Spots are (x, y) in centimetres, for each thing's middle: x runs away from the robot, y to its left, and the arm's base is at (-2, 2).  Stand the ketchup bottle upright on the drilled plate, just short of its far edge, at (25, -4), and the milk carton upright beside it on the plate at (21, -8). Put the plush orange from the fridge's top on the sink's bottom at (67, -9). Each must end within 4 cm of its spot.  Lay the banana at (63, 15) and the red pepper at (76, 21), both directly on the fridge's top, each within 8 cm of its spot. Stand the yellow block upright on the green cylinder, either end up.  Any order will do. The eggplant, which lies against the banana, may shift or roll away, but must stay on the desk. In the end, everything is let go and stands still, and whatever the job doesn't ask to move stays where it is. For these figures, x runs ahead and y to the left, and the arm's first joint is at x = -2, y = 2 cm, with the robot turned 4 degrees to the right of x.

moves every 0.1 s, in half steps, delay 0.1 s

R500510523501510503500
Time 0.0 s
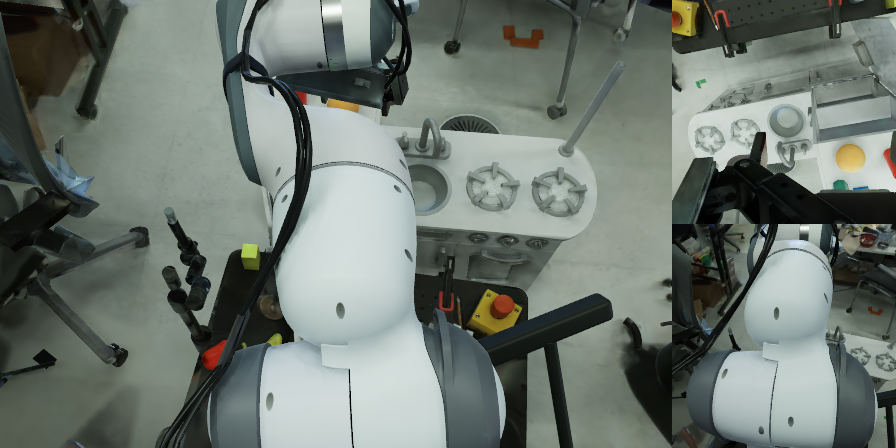C563 R509696399510599502405509531088e505627278

R498522544502518505500
R498542589503534510500
R497558625503548514500
R495568657499558519500
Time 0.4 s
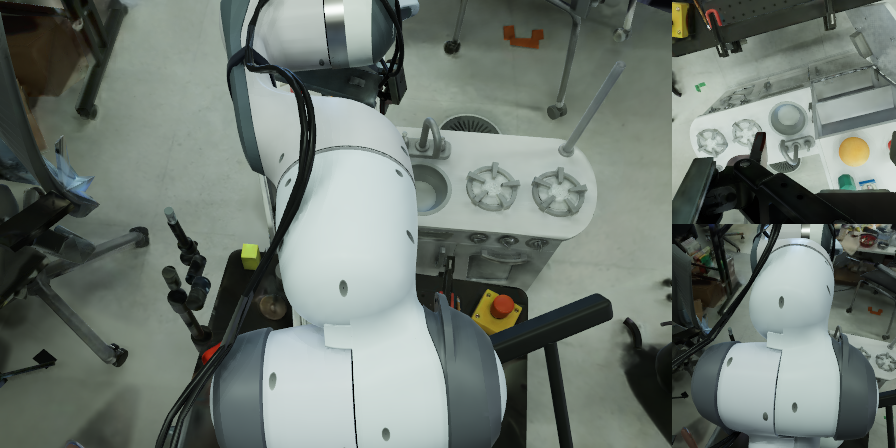C563 R509699405509600503408507540088e505626283

R494576676498564521500
R493578686498568523500
R491578690498570523500
R489576689495570524500
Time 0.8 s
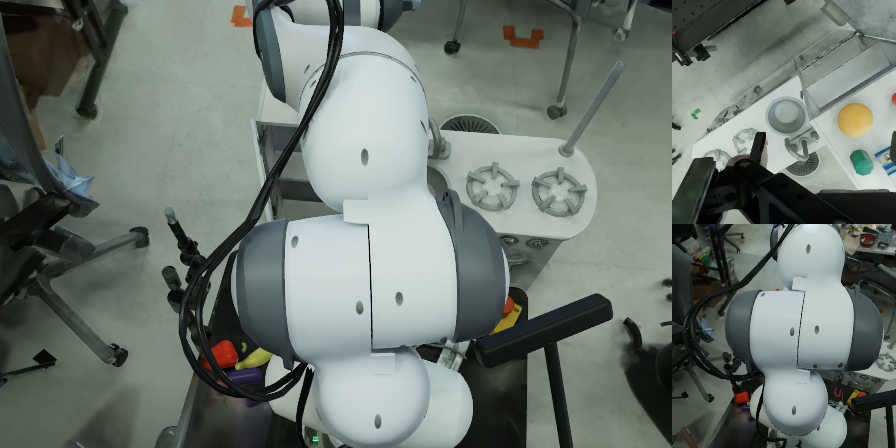C563 R509711426502600502425500566088e508625306

R489574689495570524500
R489574691493570523500
R490574691493570523500
R490574691491568522500
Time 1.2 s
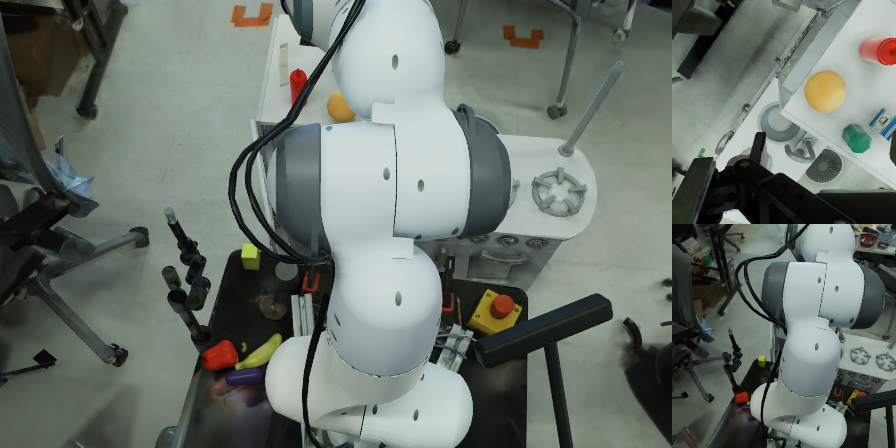C563 R508723450493600501452496588088e514631332

R490574691489568524500
R490578681488564521500
R490582670486560520500
R490584625488544515500
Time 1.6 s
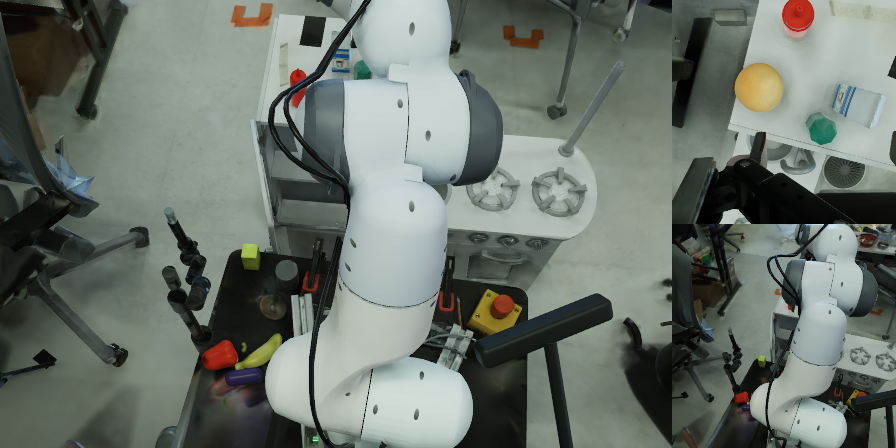C563 R508735475484599502484496599088e518647354

R492582587491528512500
R493552551495516507500
R494520528496508505500
R494494515499506504500
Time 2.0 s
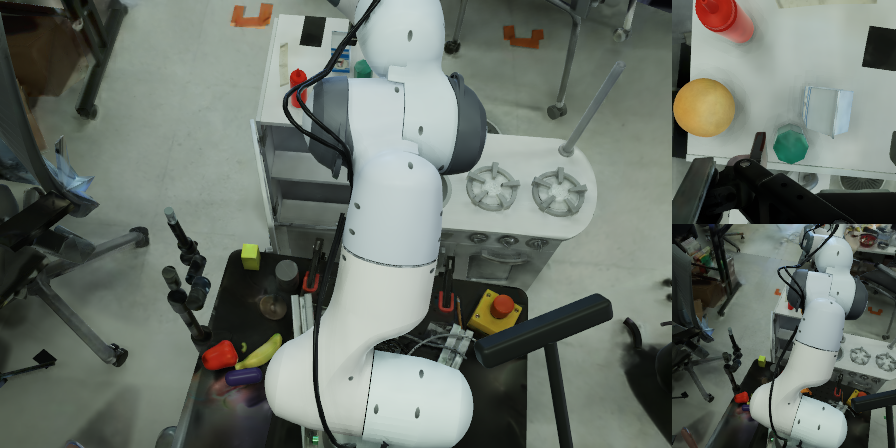C563 R507748487480598501498499600088e518663367

R495482507
R495482502
R496488499
R498492499
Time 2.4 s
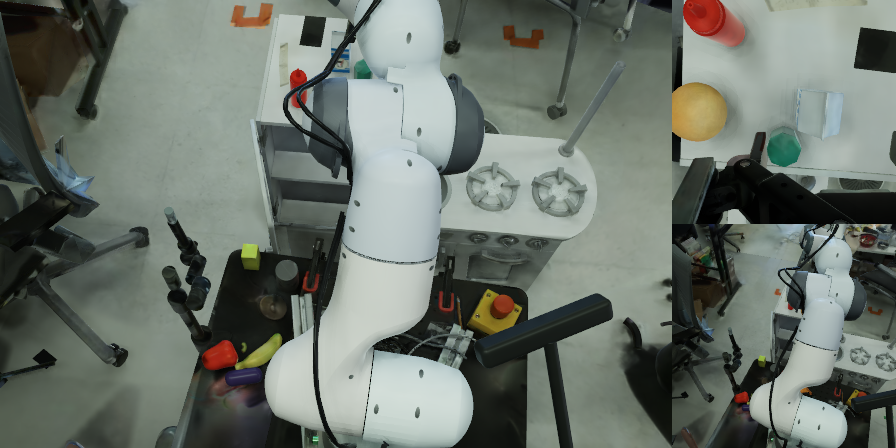C563 R507747488479598501499499600088e518664368

hold
hold
hold
R500504500
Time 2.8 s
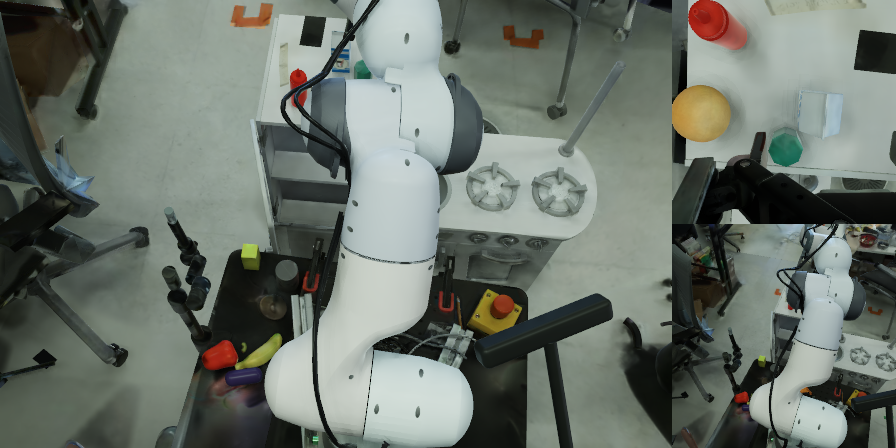C563 R507746488479598500500500600088e518665369

hold
hold
hold
hold
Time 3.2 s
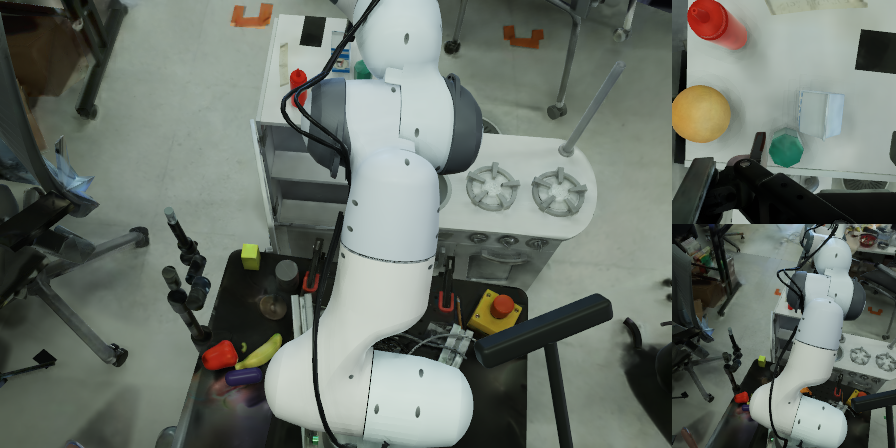C563 R507747488479598500500500600088e518665369

R497516503
R493532502500504500500
R490552505
R487566506500508500500
R486574508503508499500
R486576508503510499500
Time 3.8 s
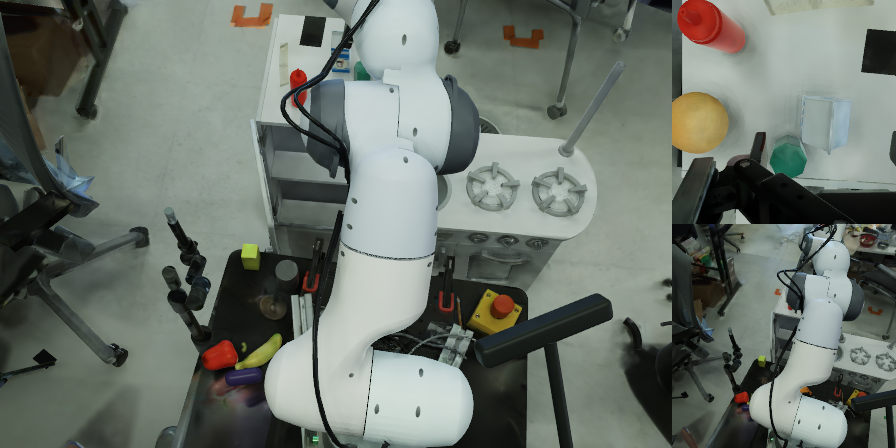C563 R505753488478598499502502600088e518667370

R487568506504508500500
R490558505504508500500
R495536502504506500500
R498518499
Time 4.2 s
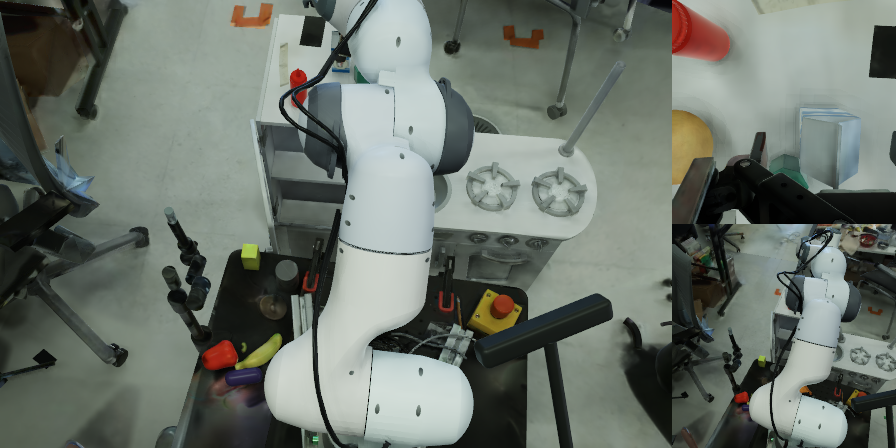C563 R503763489478598500506501600088e517671372

R500506500
hold
hold
R501500498503500499460
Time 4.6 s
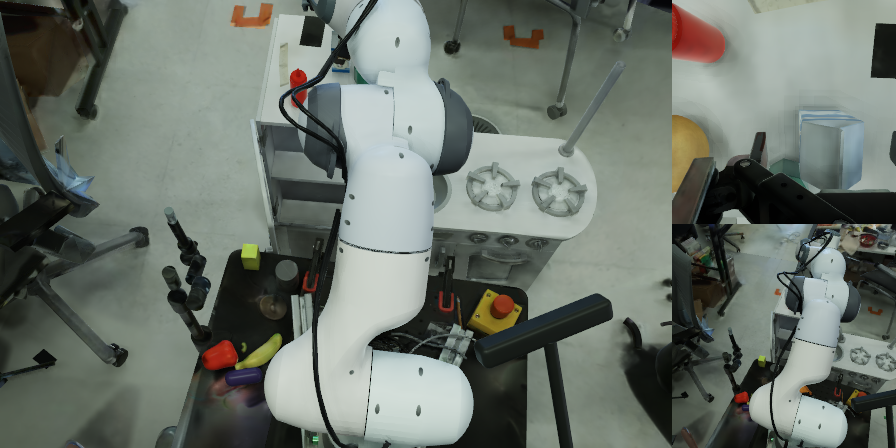C563 R503765489478598500507501600088e517671372

R500498496503500499460
R500496494501500498460
R500494494500500500460
R500492494500500500460
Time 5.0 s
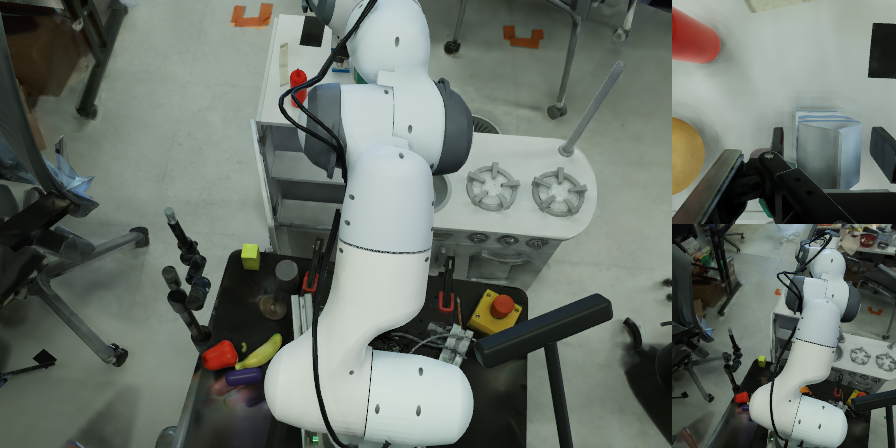C563 R503765489478598502507500600060e517671372

R500494496500500500460
R501496496500500500460
R501498498500500500464
R500480500500500500472
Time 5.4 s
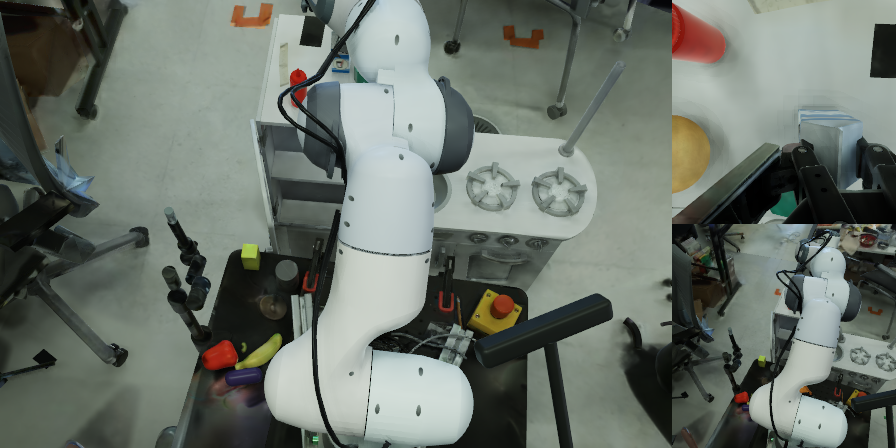C563 R503764489479598502507500600028e516669371

R499460502500500500472
R501416496498498499472
R502380490
R510354459496490500490
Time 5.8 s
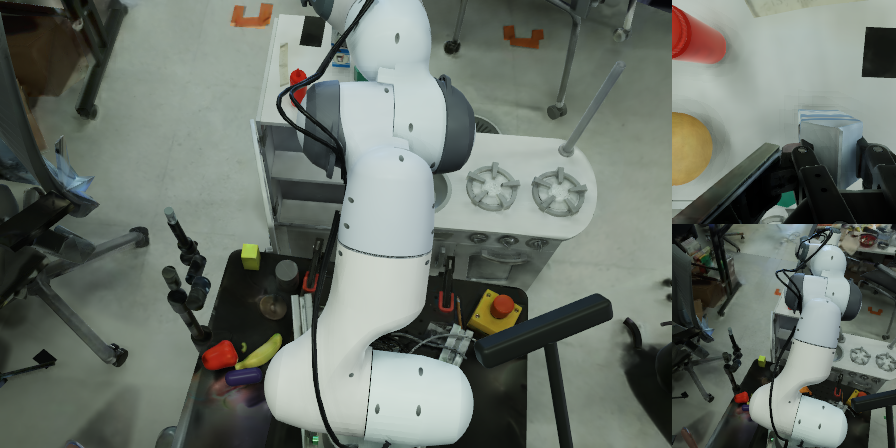C563 R503758489479598503507499600028e516666370

R518344432496484500490
R529380385496472500490
R538422345494464500490
R543478317494458498490
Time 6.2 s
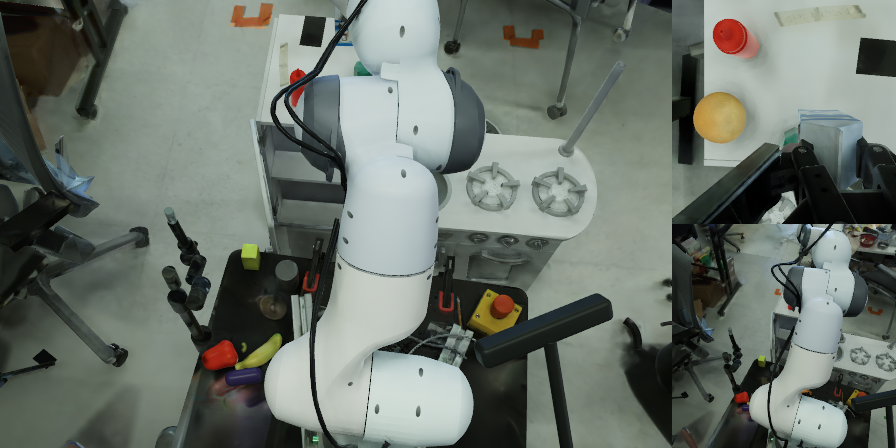C563 R506737482480598502501498600028e517655362

R542518302494456498490
R538542302498454499490
R536552306500454500490
R535552310502454501490
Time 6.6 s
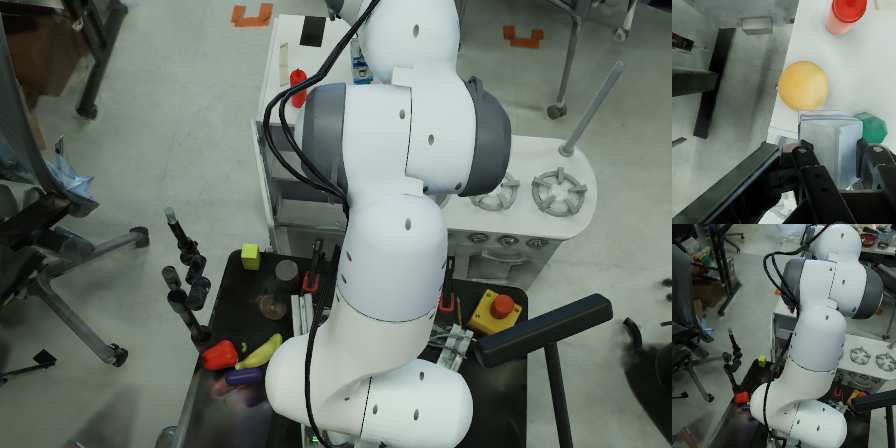C563 R513738457481598494481502598028e518639345

R535548314504454500490
R534544318504454500490
R534540322506454500490
R535538327506454500490
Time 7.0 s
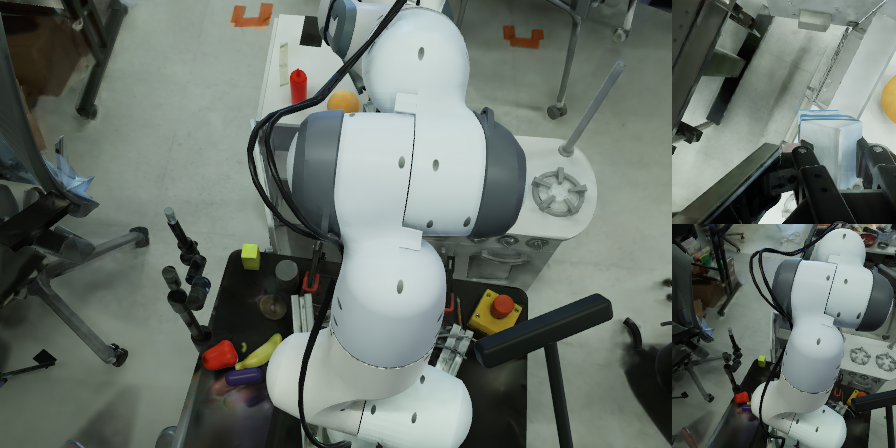C563 R520748429482598490462503592028e517630329

R538538330506454500490
R539536333506454500490
R540536335506454500490
R540536340506454500490
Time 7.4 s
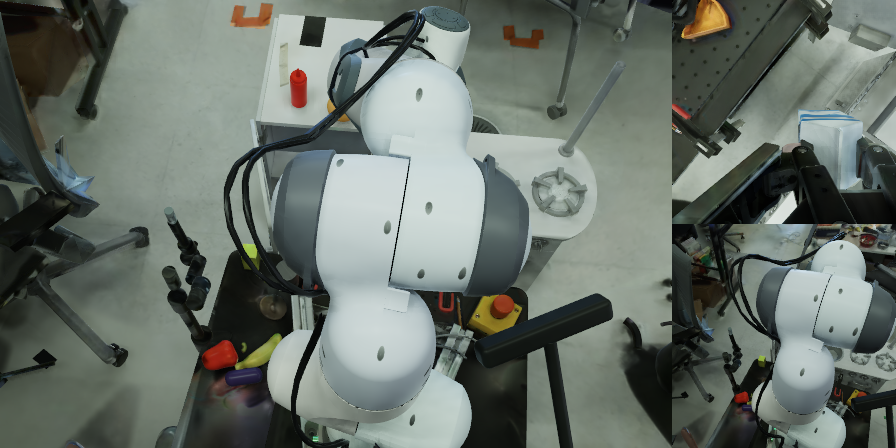C563 R525756403484598486444502583028e514626314

R543534343506452500490
R545534344504452500490
R551534346504450500490
R552550355505452498490
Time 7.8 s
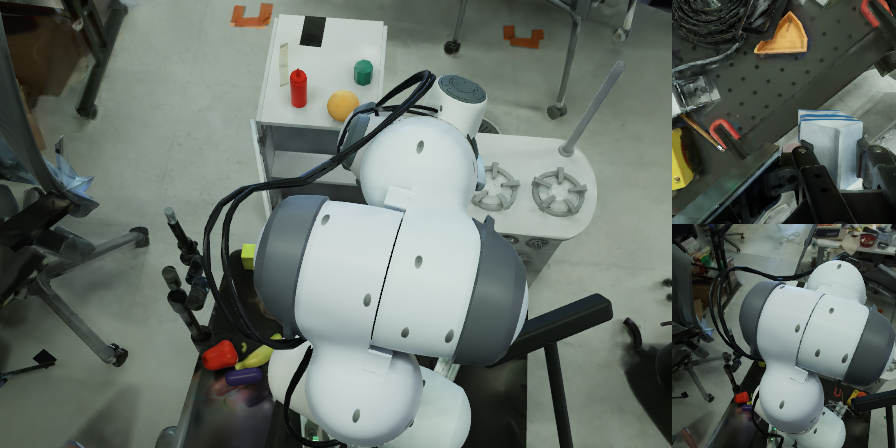C563 R530764377483597483429500571028e511624302

R553564364506454496490
R544588401504462495490
R538608435502470494490
R529598475501478496490
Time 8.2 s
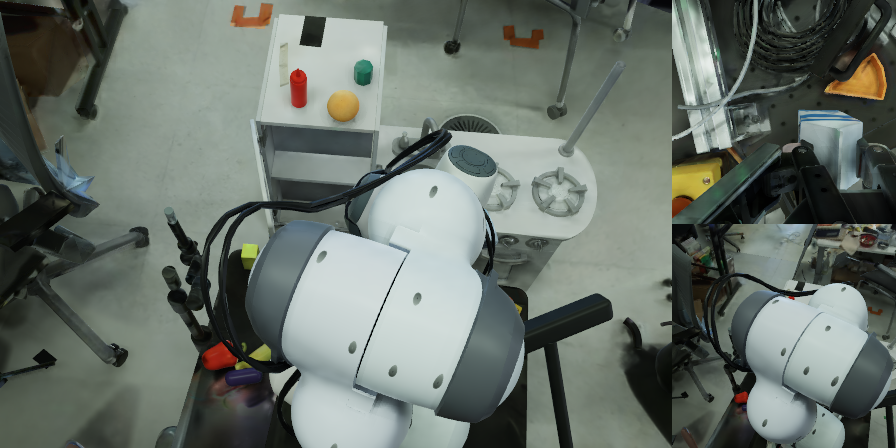C563 R535775356486597483419498558028e511624296

R526588499499482497490
R526570516496486499490
R525558525496488499490
R523538528498488499490
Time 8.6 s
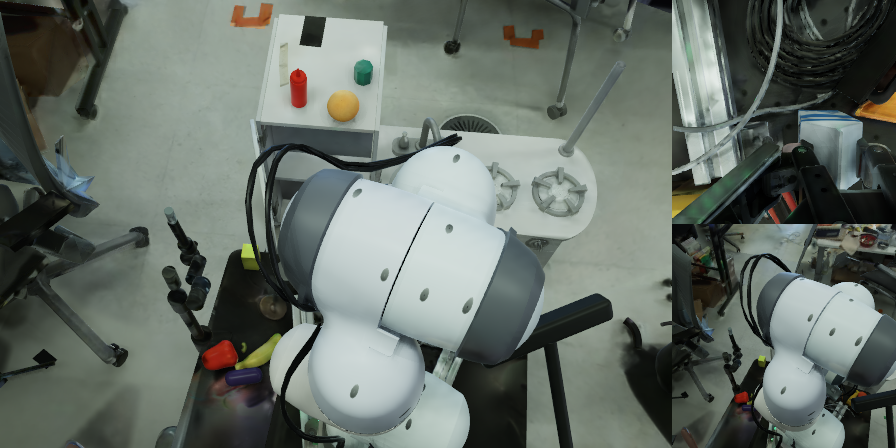C563 R535787350488598483416499555028e516624307

R524522533500488500490
R522512532500490500490
R521506534500490500490
R522504532500490500490
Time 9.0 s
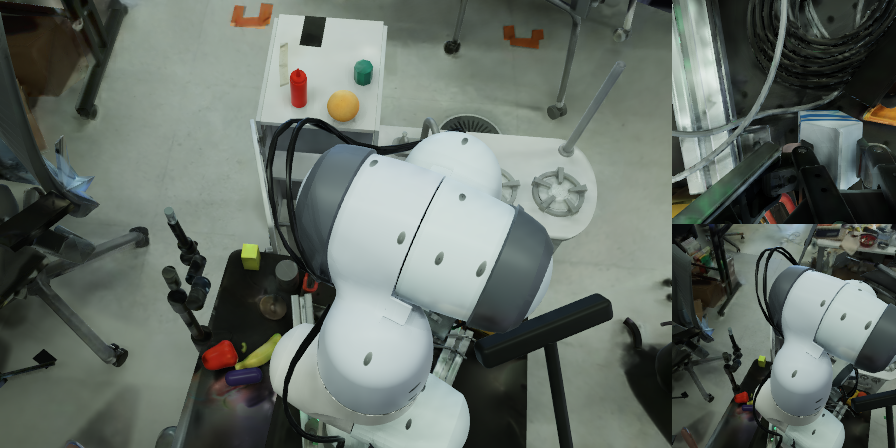C563 R536790350488598482416500554028e519625313

R522504532500490500490
R519506529500492500490
R514504518500494500490
R510506513
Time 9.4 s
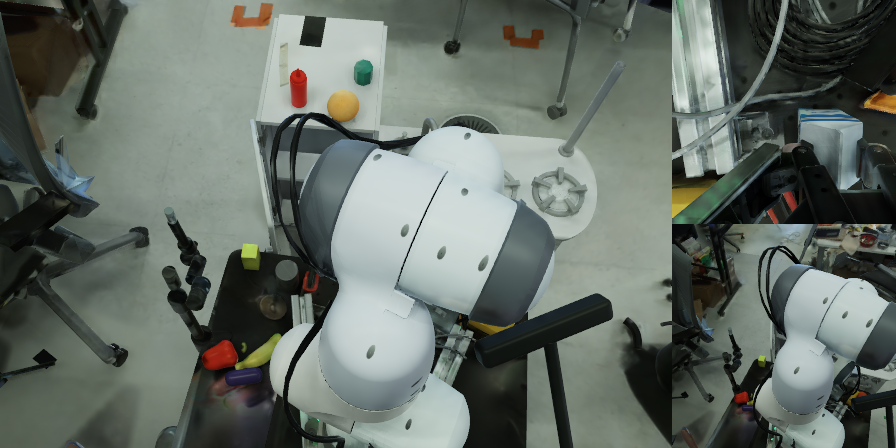C563 R537790353488598482415499552028e520626314

R506506507
R506506507
R506504507
R506504507498498499540
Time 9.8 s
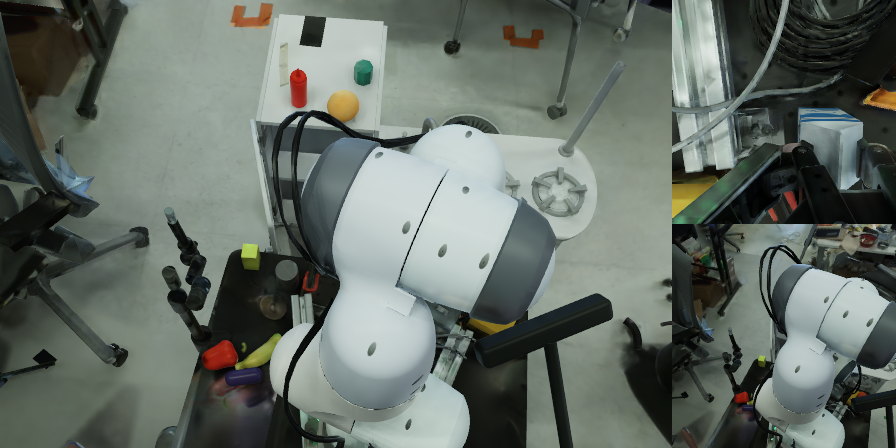C563 R538790353488598482414499552028e520626315

R506504507498498499540
R506504507498498499540
R505502504500498500540
R503474503500500500540
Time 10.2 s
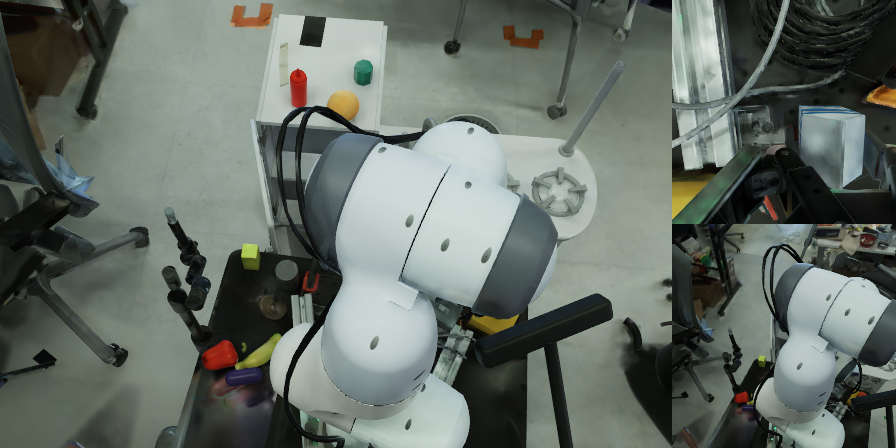C563 R538791354488597481414499551052e520626316

R503446503501500498532
R495398502499502497523
R489354502500506496514
R454334497498514484505
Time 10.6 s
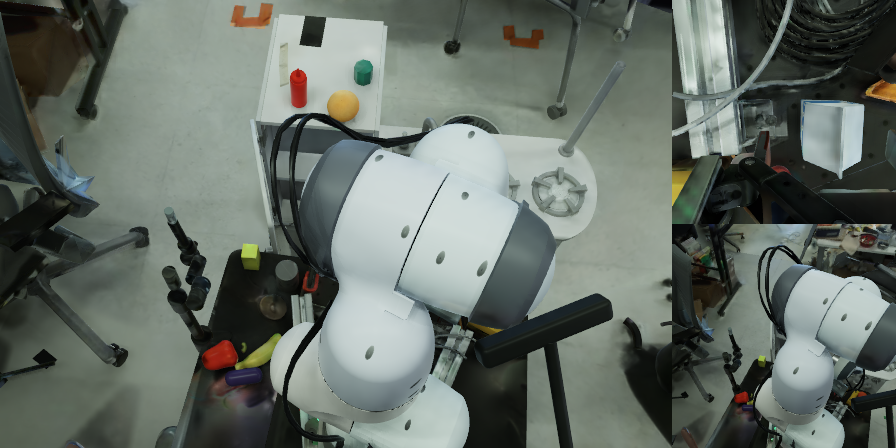C563 R539786355488597479414500551086e518626311

R422328491496522471500
R381358475492528458500
R355390463492532450500
R344426444493534450500
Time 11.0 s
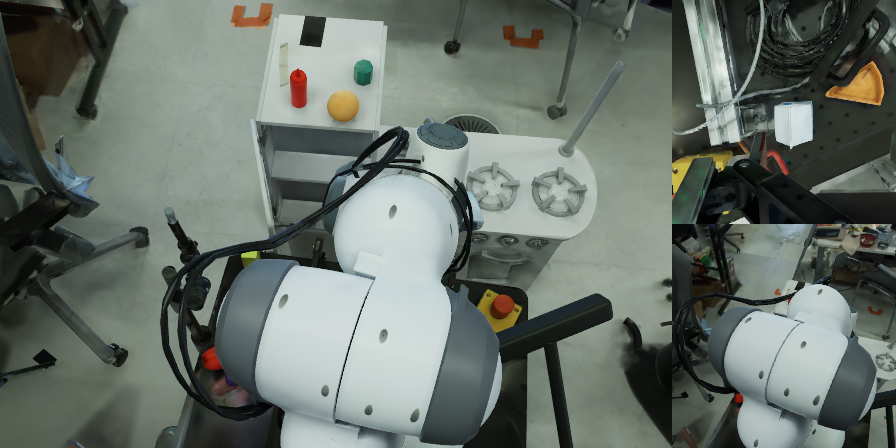C563 R529765357497597475419513558088e504625286

R344448431498534454500
R354464418502532460500
R364472409507530466500
R374482400511528472500
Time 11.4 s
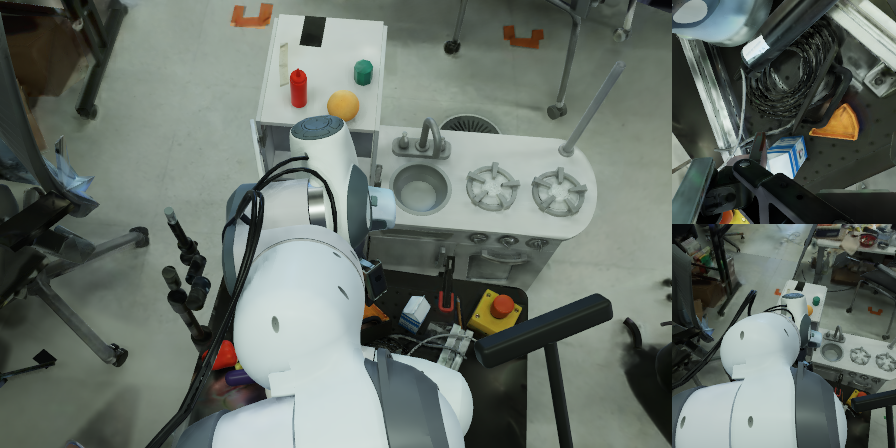C563 R506757350516594471433532567088e498631266

R382488394513524477500
R393496388516522480500
R401500385517518485500
R409506381518516488500
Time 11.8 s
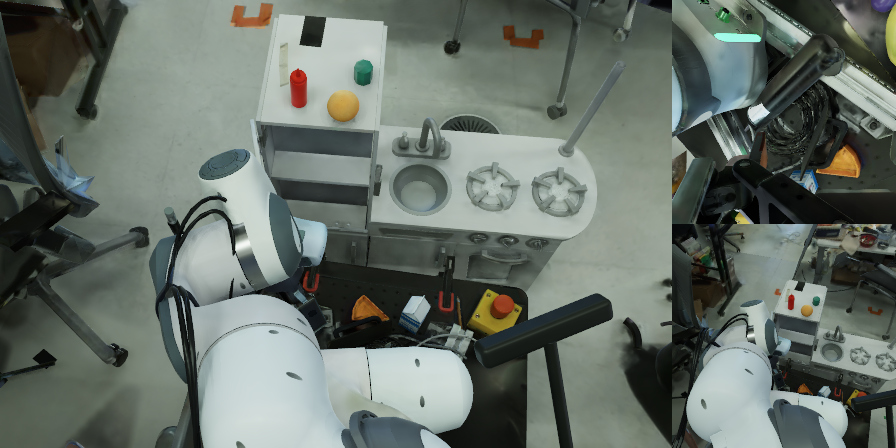C563 R487755336526593473444537574088e503638253

R415510381519516490500e584578406
R416516384522516493500e583576418
R417520387523516496500
R411532403532522500500
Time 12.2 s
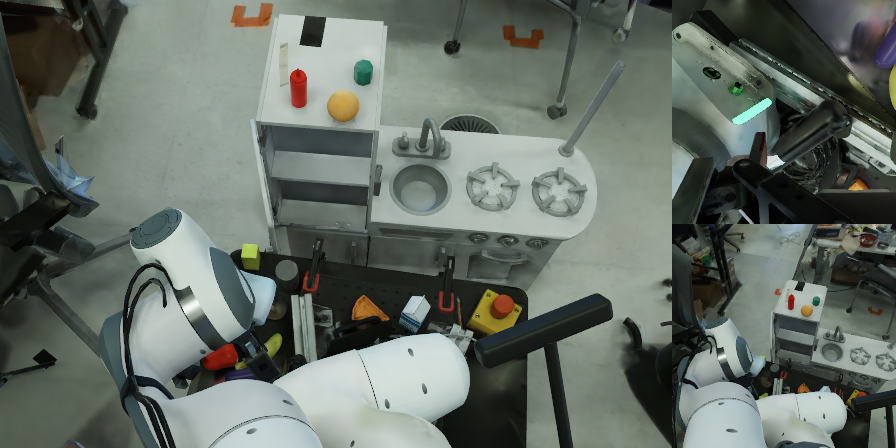C563 R472758320530593479450534580088e513645244

R403542413538528502500
R404564454551540511500
R409582493559548519500e503572441
R427594538564554529500e484578436
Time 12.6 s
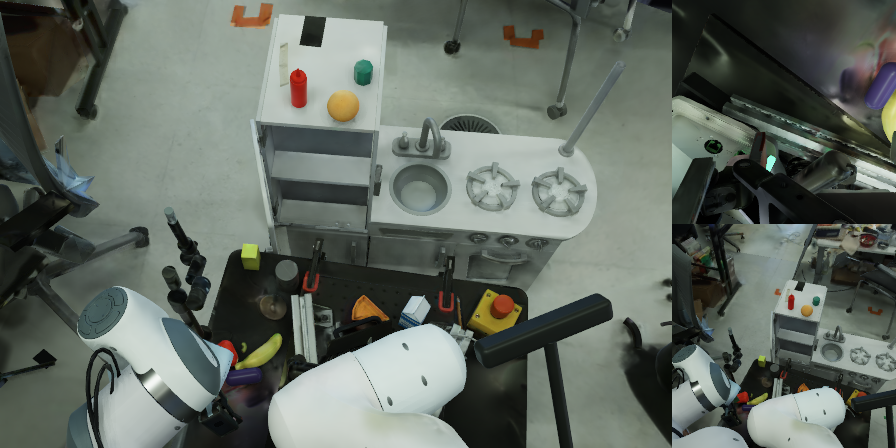C563 R458765308527596495461516590088e519651238

R444598573564558533500
R460592603560558538500
R474588618557558541500
R483570611548550538500
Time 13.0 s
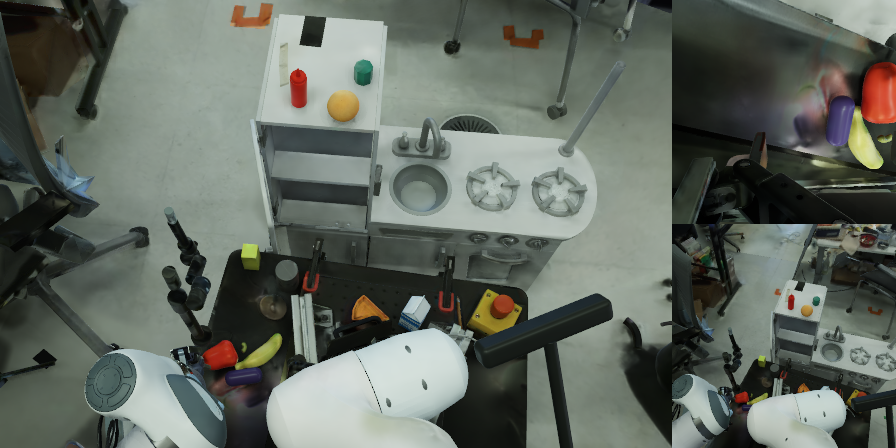C563 R448780314514597519484484597088e514659231

R488556598539542532500
R489530568527528523500
R487512544518518515500e483558472
R487498529513510511500
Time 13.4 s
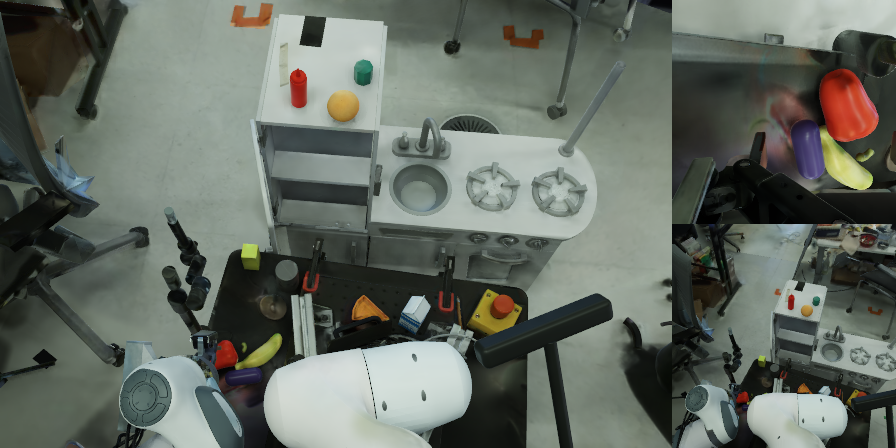C563 R448790325506594533504467594088e504667226

R488494521509508510500
R491494518507506509500
R493494519507506509500
R495494518506504507500
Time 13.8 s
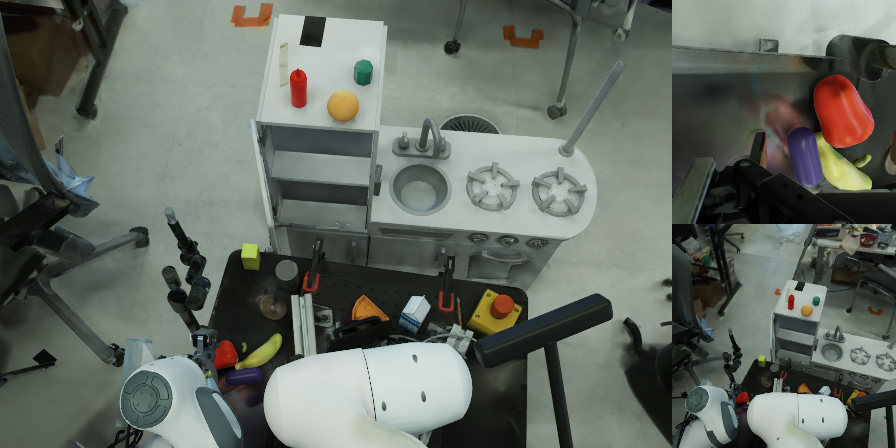C563 R447790326505594534507466594088e504670225

R499494515505502504500
R501496509
hold
hold
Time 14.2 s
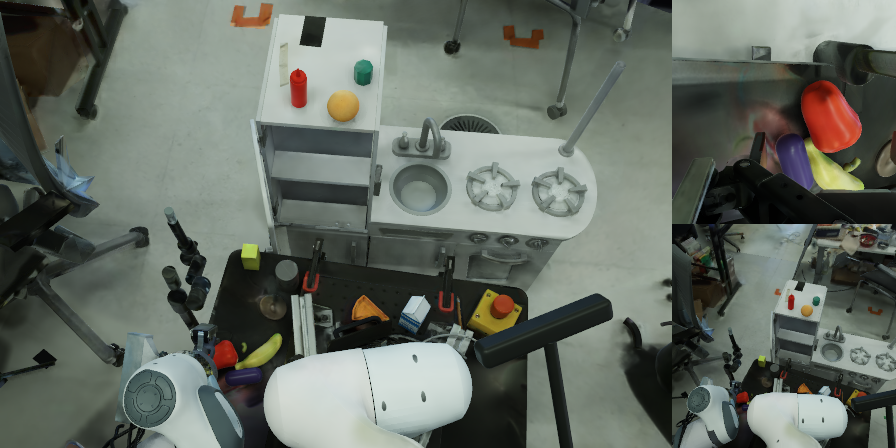C563 R446789329503593537509463592088e504672224

R502500494
R504500495
R504500495
R503500497
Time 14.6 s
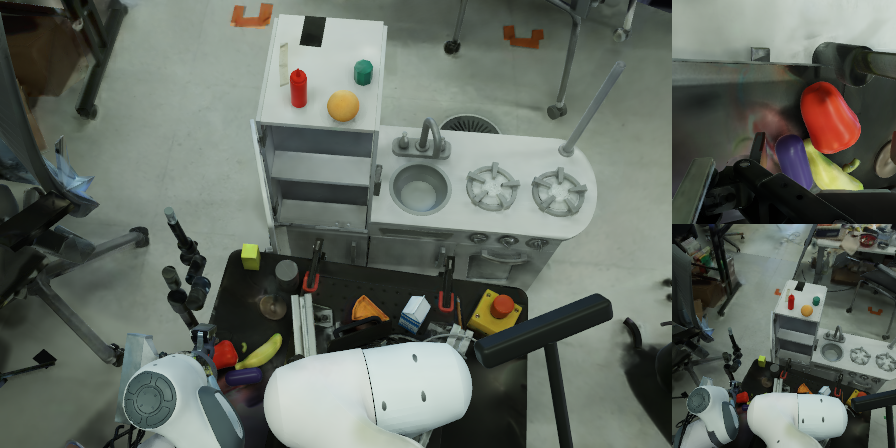C563 R446789329503593537509463592088e504673224

R503500497
R503502497
R501502496
R501502496
R501502496
R501502496
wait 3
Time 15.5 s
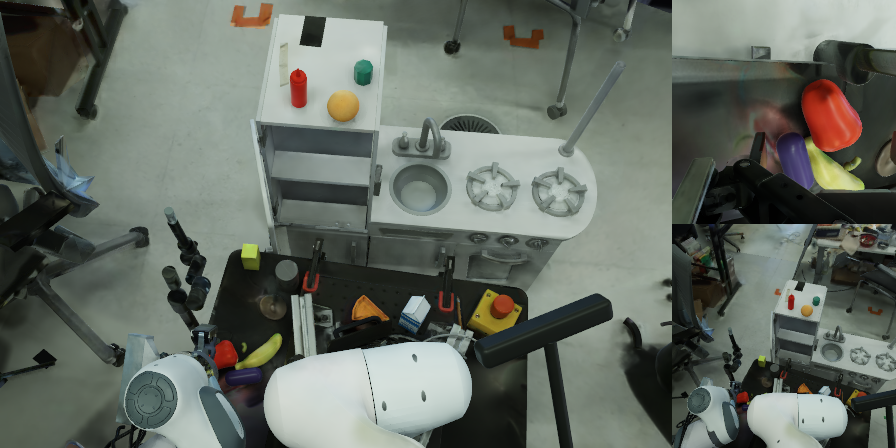C563 R446789328503593537509463593088e505672224

hold
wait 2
R500516511500498500500
R502532522500496500500
R504552534501492498500
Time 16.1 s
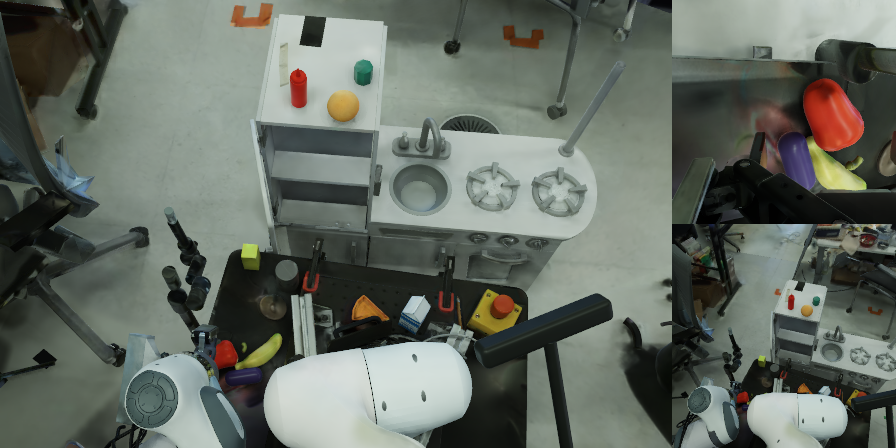C563 R447790328503593536510464593088e503673224

R504562546503490497500
R496562554507488498500
R493560557509488499500
R490542548511490500500
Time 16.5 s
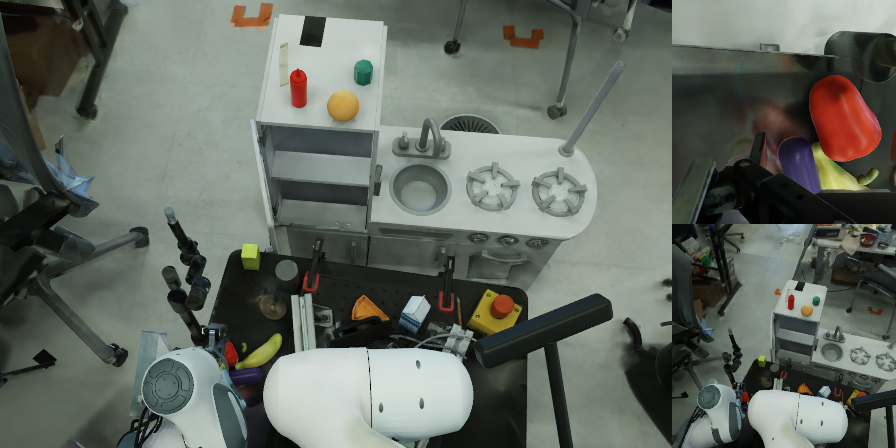C563 R449798331502595533508467594088e495677223

R491526535511492498500
R491512524510492497500e485534494
R492508516507492498500e493522495
R493506512507494498500
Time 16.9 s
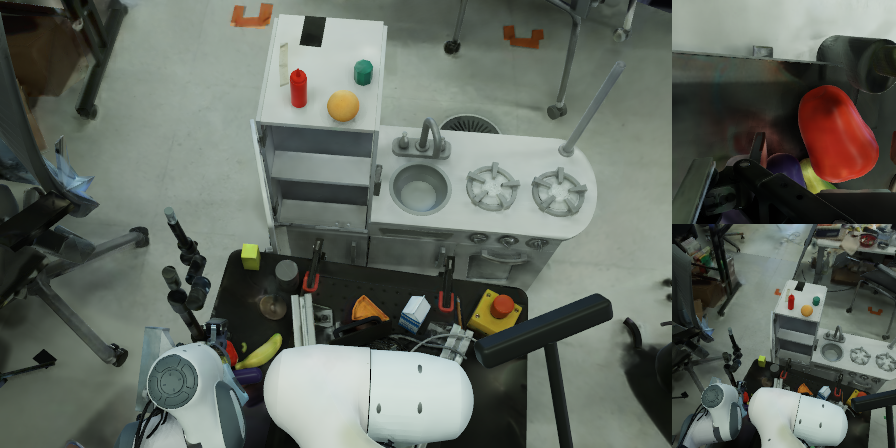C563 R449802335502594534506466594088e490683223

R495504513507494498500
R495504513507496498500
R496502511
R496502509
